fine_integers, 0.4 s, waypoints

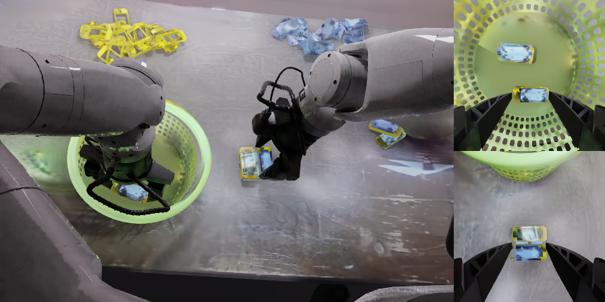R 433 -10 31, 2 33 -95, 100 2 3, 60. L 379 230 20, 0 0 -100, -33 -94 0, 76. Camera -4 197 853, 48 -14 -87, -6 -99 13
43337,-975,3051,-20254,-20774,-3666,6001,37896,23026,2008,30968,-5268,-40,7616

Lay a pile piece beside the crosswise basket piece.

43449,-997,2889,-20254,-20786,-3678,7578,37989,22859,1675,30975,-5274,-51,4196
